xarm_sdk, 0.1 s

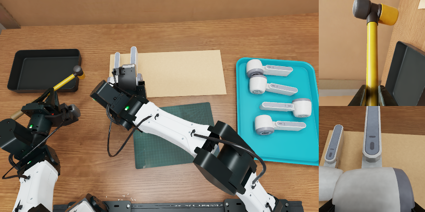R 406 138 118, 80 -4 -60, 1 -100 7, 51. L 342 369 196, 98 -6 -20, -20 -15 -97, 13. Camera 65 39 801, 35 2 -94, -1 -100 -2
right.set_servo_cartesian([406.4, 138.3, 118.0, 173.0, -52.7, 6.2])
right.set_gripper_position(468)
left.set_servo_cartesian([341.9, 369.2, 196.1, -101.4, -9.3, -91.5])
left.set_gripper_position(116)

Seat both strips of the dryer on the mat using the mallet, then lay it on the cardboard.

right.set_servo_cartesian([406.9, 137.4, 104.0, 172.6, -50.7, 7.0])
right.set_gripper_position(366)
left.set_servo_cartesian([341.9, 369.2, 196.1, -101.4, -9.3, -91.6])
left.set_gripper_position(0)
